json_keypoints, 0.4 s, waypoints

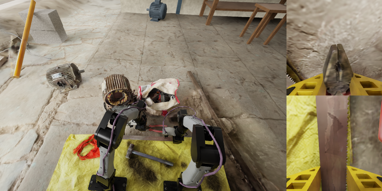R 279 -183 8, -4 15 -99, 100 0 -4, 30. L 350 23 9, 6 -33 -94, 100 -5 8, 26. Camera -69 17 828, 66 3 -75, 7 -100 2
{"right": {"points": [284.0, -200.8, 126.2, 253.7, -182.9, 8.8, 303.7, -182.7, 6.5]}, "left": {"points": [342.7, 63.0, 121.9, 372.6, 22.0, 10.8, 327.2, 24.4, 7.1]}}

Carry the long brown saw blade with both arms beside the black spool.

{"right": {"points": [284.0, -200.8, 126.2, 258.7, -182.8, 8.5, 298.7, -182.6, 6.8]}, "left": {"points": [361.3, 47.3, 100.3, 395.0, 4.1, -7.9, 359.7, 4.6, -13.2]}}
